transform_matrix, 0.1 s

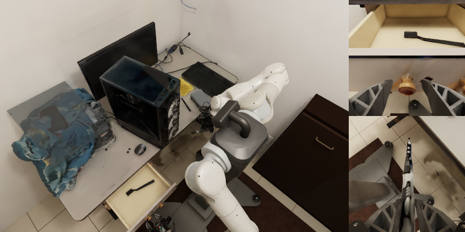R 212 -169 39, 16 32 -94, 75 -65 -9, 18. L 128 411 -61, 84 -7 -54, -8 -100 0, 42. Camera -70 463 1194, 35 -43 -83, -77 -64 1
right matrix: 0.639 0.752 0.159 0.212 0.689 -0.652 0.315 -0.169 0.341 -0.092 -0.936 0.039; gripper: 0.018
left matrix: 0.538 -0.083 0.839 0.128 -0.046 -0.997 -0.070 0.411 0.842 -0.001 -0.540 -0.061; gripper: 0.042

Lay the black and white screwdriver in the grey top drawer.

right matrix: 0.633 0.758 0.157 0.215 0.691 -0.644 0.328 -0.159 0.350 -0.099 -0.932 0.035; gripper: 0.000
left matrix: 0.538 -0.082 0.839 0.128 -0.045 -0.997 -0.069 0.411 0.842 0.000 -0.539 -0.061
